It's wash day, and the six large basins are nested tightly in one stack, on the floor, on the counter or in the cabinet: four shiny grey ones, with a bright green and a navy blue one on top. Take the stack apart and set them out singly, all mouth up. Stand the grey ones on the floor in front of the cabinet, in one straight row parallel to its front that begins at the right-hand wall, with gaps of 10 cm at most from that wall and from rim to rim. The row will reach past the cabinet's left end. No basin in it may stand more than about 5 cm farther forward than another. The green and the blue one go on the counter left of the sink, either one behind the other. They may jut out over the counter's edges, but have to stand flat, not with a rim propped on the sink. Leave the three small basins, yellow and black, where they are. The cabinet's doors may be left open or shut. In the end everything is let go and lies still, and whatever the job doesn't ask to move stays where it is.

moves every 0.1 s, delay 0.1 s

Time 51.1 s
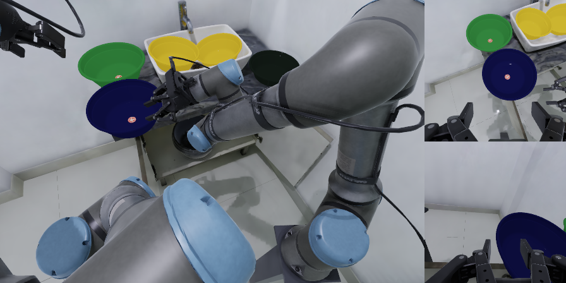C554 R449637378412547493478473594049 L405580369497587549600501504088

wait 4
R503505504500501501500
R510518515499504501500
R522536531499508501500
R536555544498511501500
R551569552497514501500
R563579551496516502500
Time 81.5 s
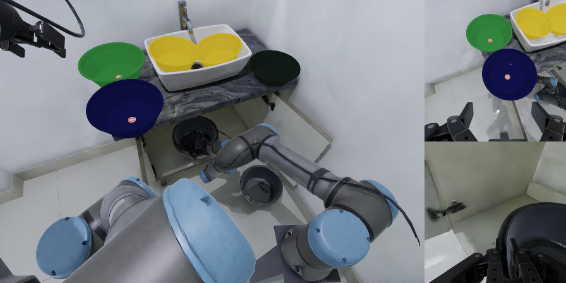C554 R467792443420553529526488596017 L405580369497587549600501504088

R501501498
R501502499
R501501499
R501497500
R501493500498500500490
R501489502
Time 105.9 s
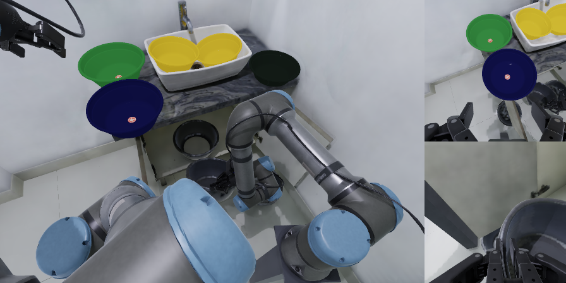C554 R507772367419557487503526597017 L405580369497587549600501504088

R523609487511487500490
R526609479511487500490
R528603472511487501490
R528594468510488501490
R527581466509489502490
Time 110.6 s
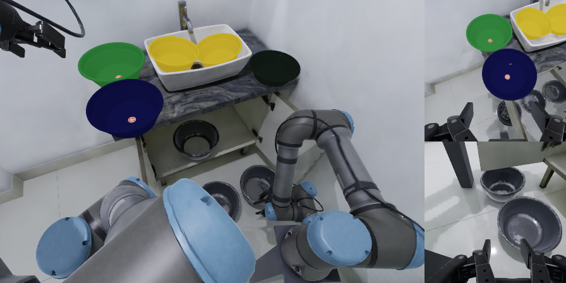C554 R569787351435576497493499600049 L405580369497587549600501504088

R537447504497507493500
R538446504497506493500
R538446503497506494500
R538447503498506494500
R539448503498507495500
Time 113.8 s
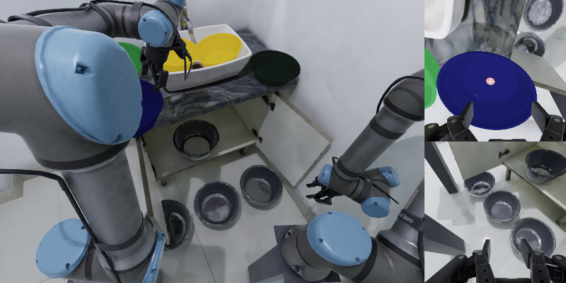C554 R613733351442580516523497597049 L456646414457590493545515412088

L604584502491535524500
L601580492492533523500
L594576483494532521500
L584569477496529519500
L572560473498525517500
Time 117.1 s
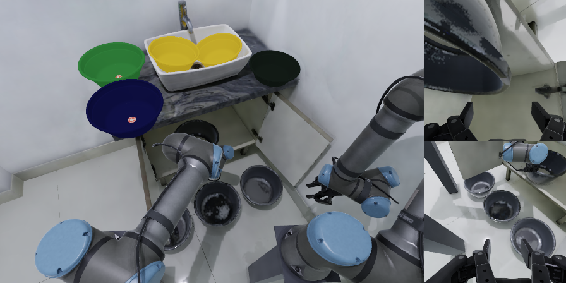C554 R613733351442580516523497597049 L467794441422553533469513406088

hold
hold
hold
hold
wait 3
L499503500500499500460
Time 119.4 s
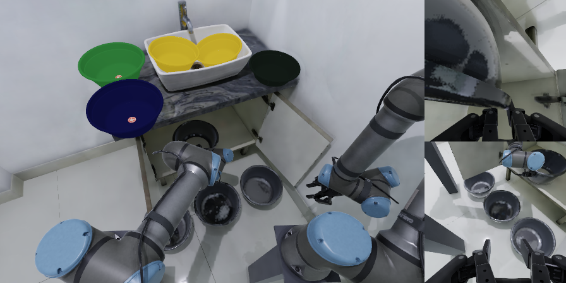C554 R613733351442580516523497597049 L467802441421552533470513406017

hold
hold
L501495501499501500490
L502491502498501501490
L502483504496500501490
L503478506496500501490
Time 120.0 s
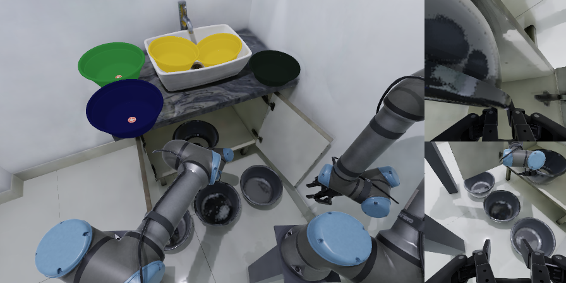C554 R613733351442580516523497597049 L467800442421552532469510405017

L503474507495500501490
L502474507495500502490
L502482505497500501490
L501491503
L501498502
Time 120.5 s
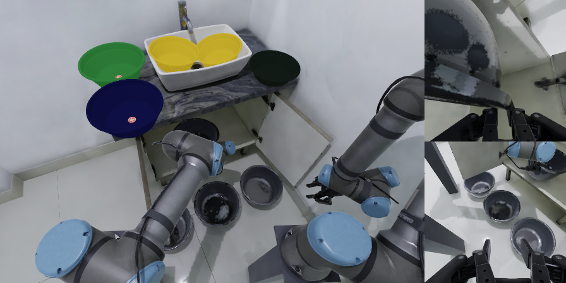C554 R613733351442580516523497597049 L468791443420553528469504405017

L501498502
L501498502
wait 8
L502489491499501501490
L504479483498502501490
L507463471496503502490
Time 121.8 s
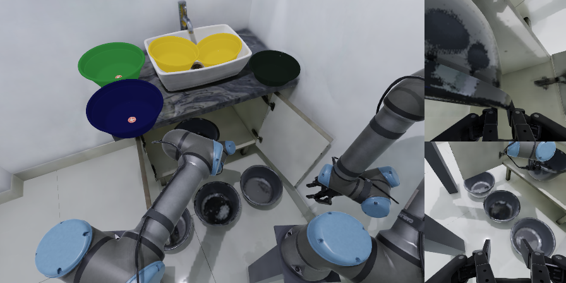C554 R613733351442580516523497597049 L468787441420553529468503405017

L509455465495504502490
L510449460494504503490
L511449460494505502490
L511450460494505503490
L511450460494505502490
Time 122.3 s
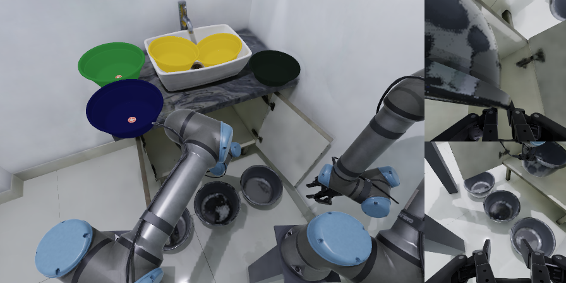C554 R613733351442580516523497597049 L473766424420553529462493408017

L510450460494504503490
L510450461494504502490
L510450460495505503490
L510450460495505502490
L510450459494505503490
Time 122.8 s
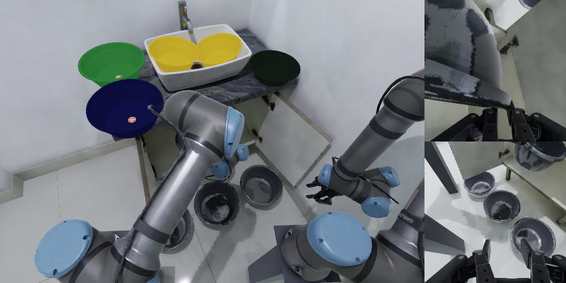C554 R613733351442580516523497597049 L477742405420552531455483412017

L510450460494504502490
L510451460494504503490
L510450460495504502490
L510450459494505503490
L510450459494505502490
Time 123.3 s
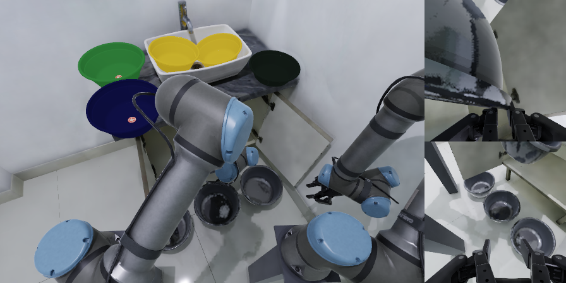C554 R613733351442580516523497597049 L482719387420552531451474417017

L509451460494505503490
L509451460494505503490
L509450460494505503490
L510450459494504502490
L510450460495504502490
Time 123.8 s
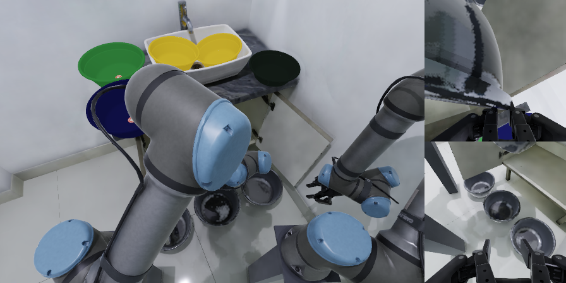C554 R613733351442580516523497597049 L486696369421552532446464424017

L509451460495504503490
L506449462496503502490
L503447463497502501490
L499444467499500500490
L496443470501499500490
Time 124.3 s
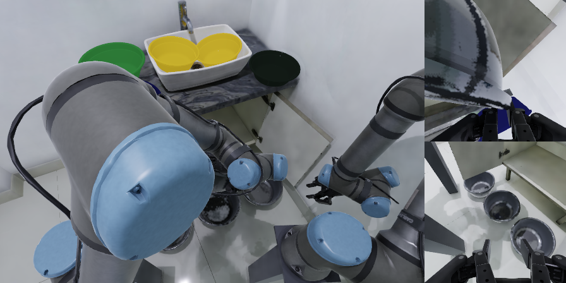C554 R613733351442580516523497597049 L489671352421552532444458429017

L490442476504496499490
L487441479505494498490
L482441484508491497490
L480440487509490497490
L475441492511489496490
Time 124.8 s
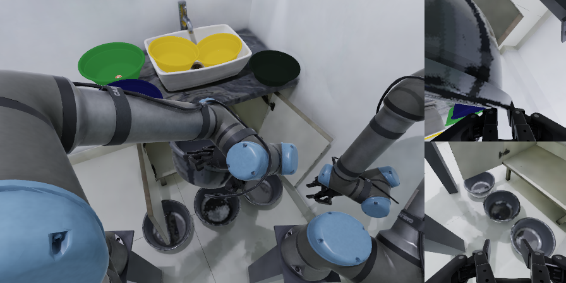C554 R613733351442580516523497597049 L482644343419551529451467419017

L473442495512488495490
L472443496513487495490
L472442496513487495490
L472442496512487495490
L472442496513488495490
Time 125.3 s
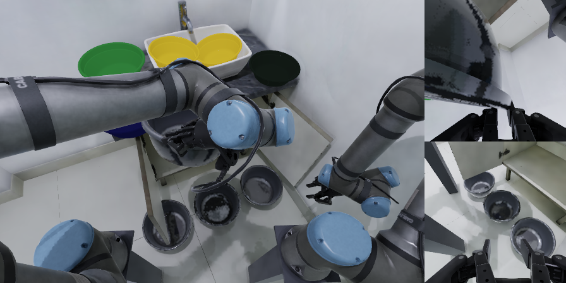C554 R613733351442580516523497597049 L470617340418552523466488407017

L472443496513487495490
L472442496513487496490
L482463498508492497490
L493485499503497499490
hold
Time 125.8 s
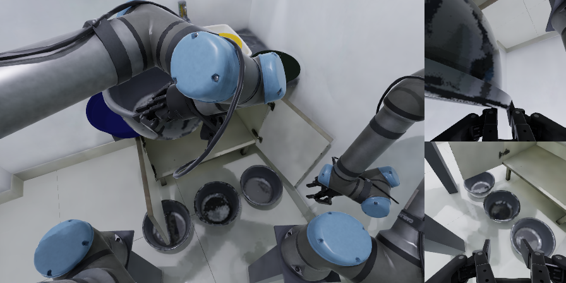C554 R613733351442580516523497597049 L460597339418554519480504402017

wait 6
L499501502500499500490
L494501506500495500490
L487503512500489500490
L479504518500484500490
L472506523500479499490
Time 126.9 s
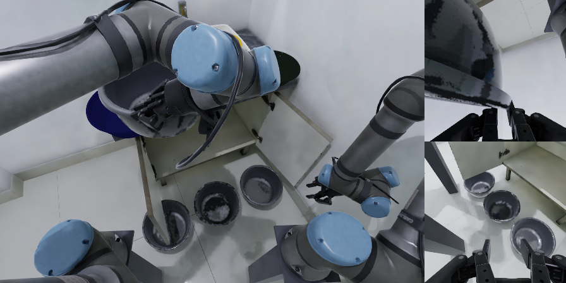C554 R613733351442580516523497597049 L456598342416554509492504400017

L464507526500475499490
L456509528500471500490
L448511528500468500490
L441512526500465500490
L435513523501463500490
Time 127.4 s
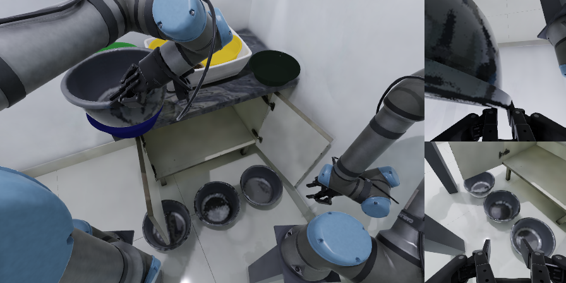C554 R613733351442580516523497597049 L435602355422554470538504407017

L431514518500463501490
L427514513500463501490
L425515507499463501490
L426515501500464502490
L429515495499466502490
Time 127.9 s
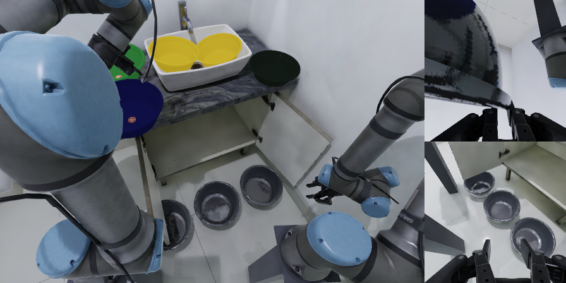C554 R613733351442580516523497597049 L402609360451553431583505445017

L433514490499468501490
L439513487499471501490
L448512486499475501490
L458510486499480501490
L468507488499485500490
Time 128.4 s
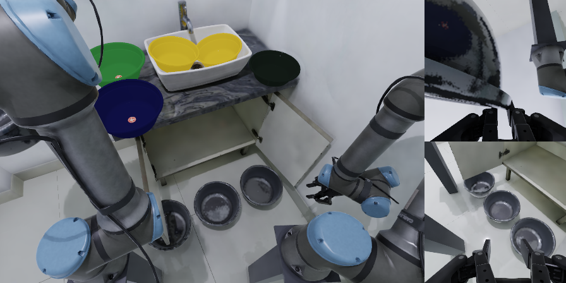C554 R613733351442580516523497597049 L375615354484551416599506486017

L481504492500491500490
L492502497500496500490
hold
hold
hold
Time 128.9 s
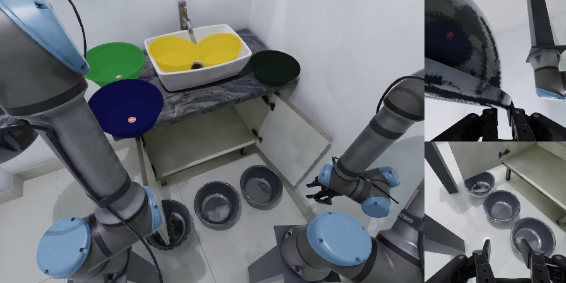C554 R613733351442580516523497597049 L370616352491551414600506493017

hold
L499503501
L495511506500497500490
L489524513501494500490
L483538519501491500490
L478552524502489500490
L474566527502486500490
L470580529502484500490
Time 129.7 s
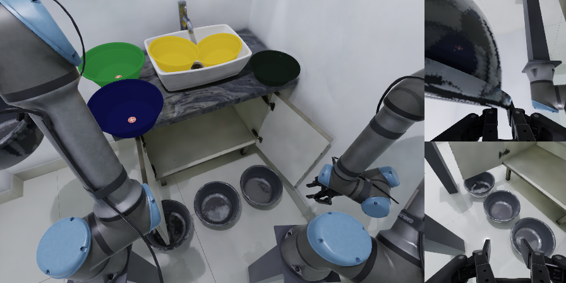C554 R613733351442580516523497597049 L362635361504553415599506508017

L467593528502482499490
L466606526502480499490
L466618521502478499490
L468629515501477500490
L471638508501476500490
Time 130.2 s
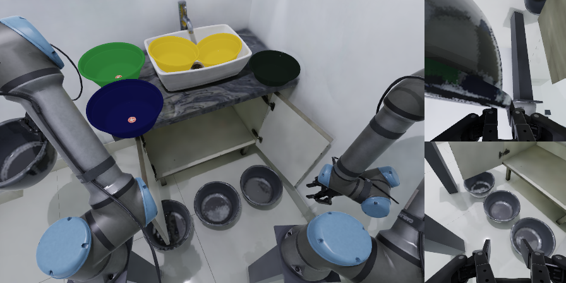C554 R613733351442580516523497597049 L347684372531555423592505540017

L477645501501475500490
L485650493501475499490
L494651486501475499490
L503650480501475499490
L512646476500475499490
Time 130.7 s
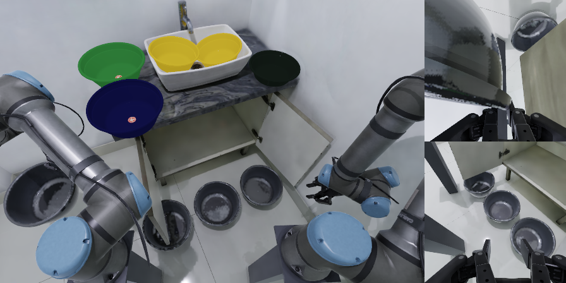C554 R613733351442580516523497597049 L341753369559556442569503573017

L521640472500476499490
L530631470500477498490
L537620469500478498490
L541609470499480498490
L543595473499482499490
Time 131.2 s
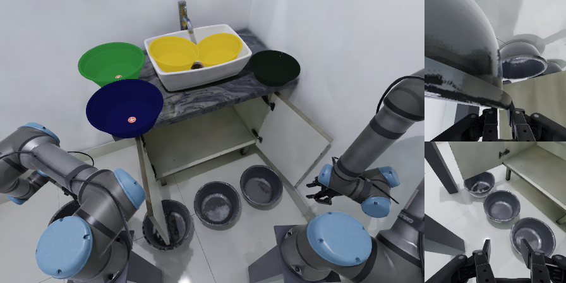C554 R613733351442580516523497597049 L354812356577555467538502593017

L543581476499484499490
L541566480500486499490
L535552484500489498490
L527537488500492499490
L517522493500495499490
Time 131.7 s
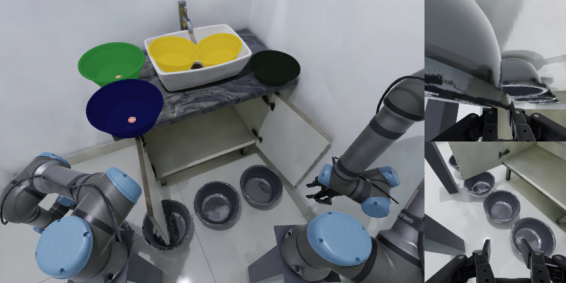C554 R613733351442580516523497597049 L371841347583553484518502598017

L508509497
L503502499
hold
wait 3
L500505500498501501490
L500510501497501501490
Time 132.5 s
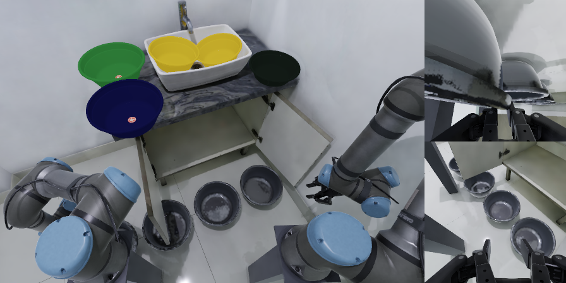C554 R613733351442580516523497597049 L373844346584553485516502599017

L500514501496500501490
L501513501496500500490
L501512500496500500490
L502511500496500500490
L502510500496500501490
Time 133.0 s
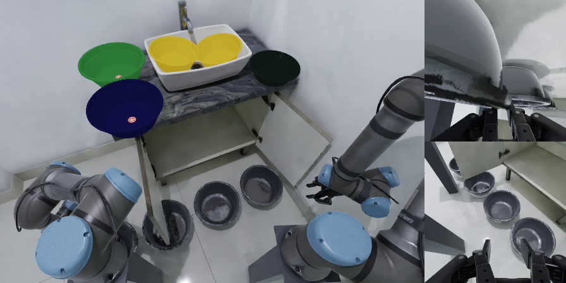C554 R613733351442580516523497597049 L373850347583553482516509598017

L501509500496500501490
L501508500497500501490
L501509500497500500490
L502509500497500500490
L501509500496501500490
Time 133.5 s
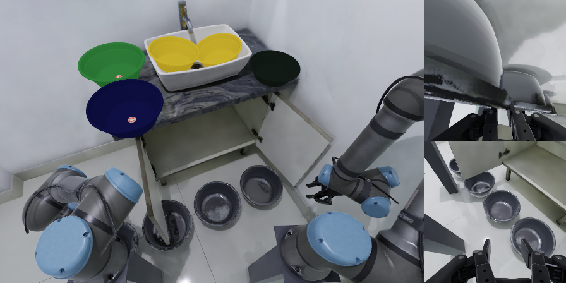C554 R613733351442580516523497597049 L373854347583553479516514598017

L502505499
L501503500
L502501500500500500531
L500501501500500500531
L501500500500500500531
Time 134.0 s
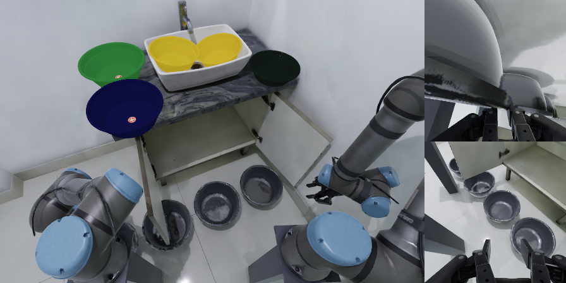C554 R613733351442580516523497597049 L373855346582552478516516597028

L500499500500500500520
L495487502500500500506
L488475504
L480462504500501501500
L478458501501503502500
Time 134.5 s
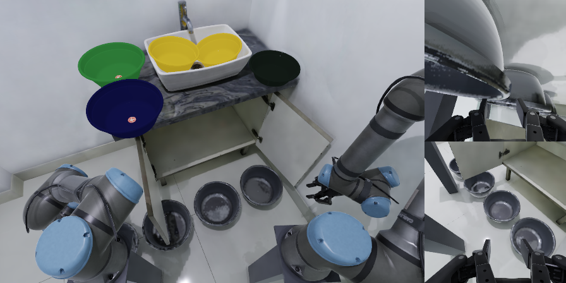C554 R613733351442580516523497597049 L370848347582552477517516597048

L475455496501507504500
L475456491502511505500
L474457488502513506500
L475457488502513506500
L475457488502512507500
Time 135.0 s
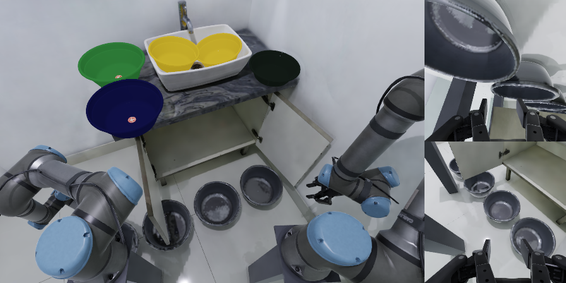C554 R613733351442580516523497597049 L359828343574558466530516594048

L475457488502513506500
L484473493502508504500
L492489499501504502500
L500500501
hold
